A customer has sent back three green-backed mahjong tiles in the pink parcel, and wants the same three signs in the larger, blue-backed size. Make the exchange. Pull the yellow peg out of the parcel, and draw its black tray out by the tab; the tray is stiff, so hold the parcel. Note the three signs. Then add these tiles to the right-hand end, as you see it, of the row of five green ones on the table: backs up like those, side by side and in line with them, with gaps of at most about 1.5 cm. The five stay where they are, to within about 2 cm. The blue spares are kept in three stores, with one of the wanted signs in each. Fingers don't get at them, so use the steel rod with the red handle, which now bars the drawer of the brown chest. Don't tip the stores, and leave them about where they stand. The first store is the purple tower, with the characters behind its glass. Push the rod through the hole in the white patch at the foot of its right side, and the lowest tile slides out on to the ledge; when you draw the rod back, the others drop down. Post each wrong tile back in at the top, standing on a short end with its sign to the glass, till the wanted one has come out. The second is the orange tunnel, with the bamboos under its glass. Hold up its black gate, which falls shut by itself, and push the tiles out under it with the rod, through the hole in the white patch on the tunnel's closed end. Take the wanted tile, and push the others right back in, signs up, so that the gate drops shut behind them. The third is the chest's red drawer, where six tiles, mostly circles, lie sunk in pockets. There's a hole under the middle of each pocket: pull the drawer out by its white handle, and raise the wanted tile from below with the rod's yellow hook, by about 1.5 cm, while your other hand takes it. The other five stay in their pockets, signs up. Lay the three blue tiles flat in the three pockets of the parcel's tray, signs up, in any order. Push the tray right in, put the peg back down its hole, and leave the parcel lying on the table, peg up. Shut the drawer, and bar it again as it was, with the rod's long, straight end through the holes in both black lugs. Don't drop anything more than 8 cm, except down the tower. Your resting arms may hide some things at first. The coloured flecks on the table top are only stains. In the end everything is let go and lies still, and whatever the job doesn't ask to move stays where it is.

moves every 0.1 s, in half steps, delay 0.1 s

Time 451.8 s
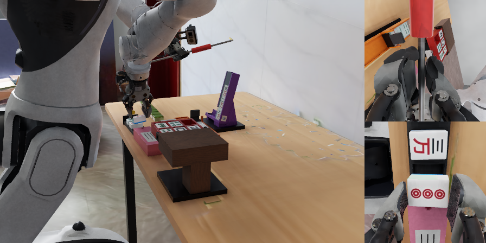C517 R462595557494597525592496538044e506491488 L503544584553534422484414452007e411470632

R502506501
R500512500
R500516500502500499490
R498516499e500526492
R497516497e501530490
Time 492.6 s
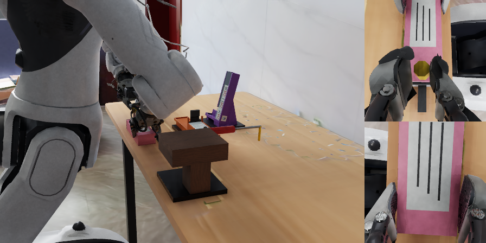C517 R468604542477579557592499539064e492536430 L459586567531551420407500464016e411482632

hold
hold
hold
L500504500
L501510498501500498490
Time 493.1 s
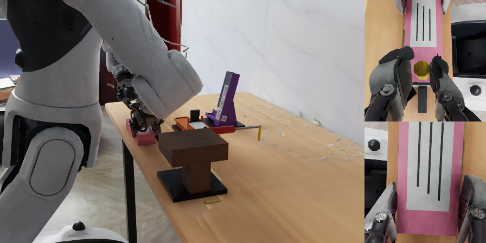C517 R468604542477579557592499539064e492536430 L459586567531551420407500464016e412482632

L499514498
L499514498
L500510500
L500510500
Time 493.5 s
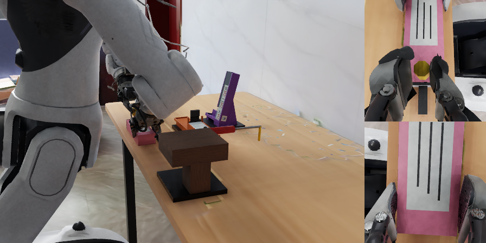C517 R468604542477579557592499539064e492536430 L459589566531551420407501464016e414483632

L500514500
L498512499
L498510499
L500512500
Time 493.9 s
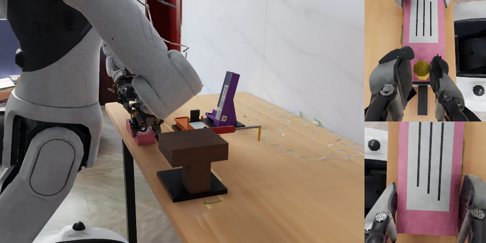C517 R468604542477579557592499539064e492536430 L459591567531551420407501464016e416485632

L500510500
L500506500
hold
hold
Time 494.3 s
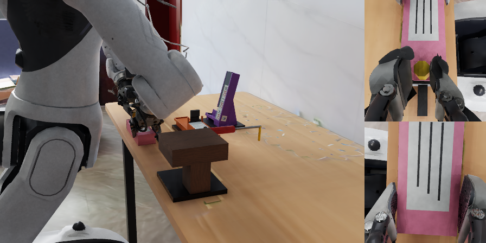C517 R468604542477579557592499539064e492536430 L459593567531551420407501464016e417486631

hold
hold
R500500500498498499521 L500500500500500500525
R500500500498498499521 L500500500500500500525
R500498500500500500518 L500500500500500500520
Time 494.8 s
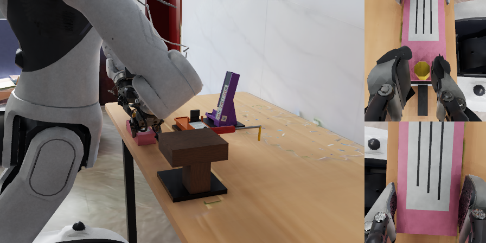C517 R468605542477580556592499539073e492536430 L459593567531551420407501464028e417486631

R495494503
R495494503
R493492504
R493492504
R493464504 L494484513
R494436505 L489470528
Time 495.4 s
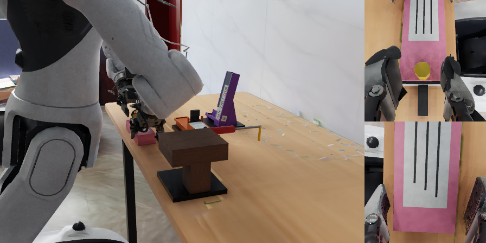C517 R468605541477580555592500538084e492536430 L459592567531551420407501464039e416485631

R511420499 L488460540
R525420487 L488458546
R536430478 L489460549
R536440478 L492464546
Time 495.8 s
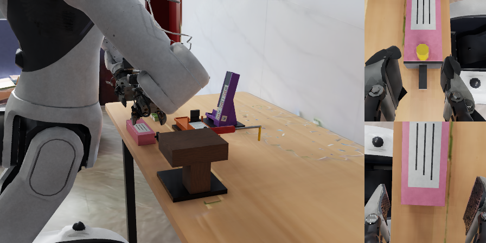C517 R471592538477580555592500538084e495532426 L456585575531552420406501465039e407480632

R533452481 L494470540
R517468491 L497482524
R512472493 L498486520
R509472490 L494486519
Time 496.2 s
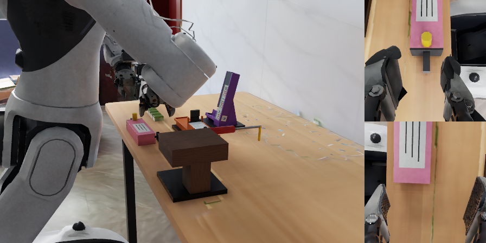C517 R477584535477580555592500538084e498528421 L455580582531551420407501464039e399477632

R515472492e498494487 L495486522
R510476495e497498489 L497488518
R503480497 L498490514
R499484496 L497492510
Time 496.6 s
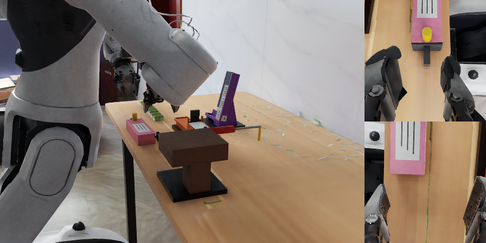C517 R481581532478580556592499538084e498526419 L454577585531551420407501464039e395477631

R501484496 L497494510
R503482497 L499492510
R504482499 L499492510
R502484501 L500494508
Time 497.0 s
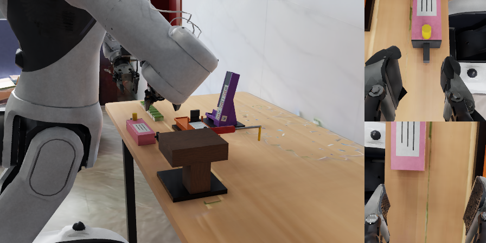C517 R482579531477580555592500538084e498525418 L453576587531551420407501464039e393477631

R498488501 L501496504
R495492503
R495494503
R495494503
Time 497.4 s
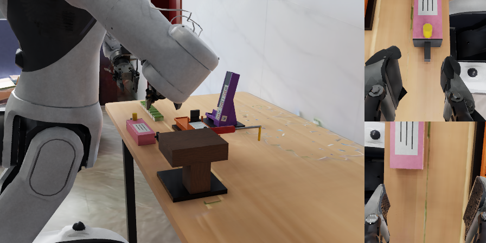C517 R483578531477580556592500538084e498525417 L453575588531551420407501464039e392477631

R495494503
R495494503
R495494503
R495494503
R497496503
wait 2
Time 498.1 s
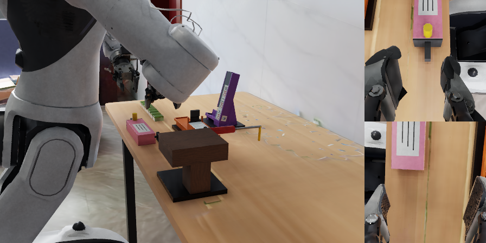C517 R482577531477580556592499539084e498525417 L453575588531551420407501464039e391477631

hold
hold
hold
hold
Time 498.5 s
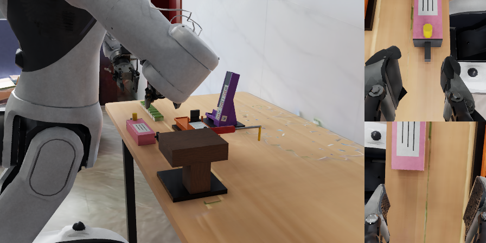C517 R482577531477580556592499539084e498525417 L453575588531551420407501464039e391477631

hold
hold
hold
hold
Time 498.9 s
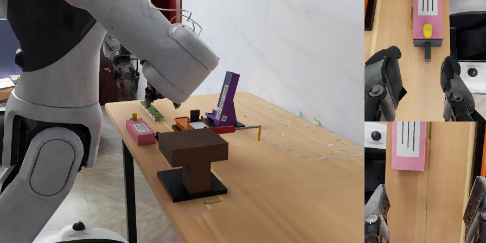C517 R482577531477580556592499539084e498525417 L453575588531551420407501464039e391477631

hold
hold
hold
hold
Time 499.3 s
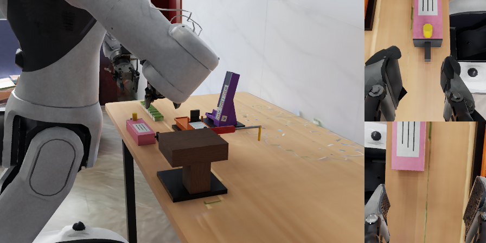C517 R482577531477580556592499539084e498525417 L453575588531551420407501464039e391477631

done
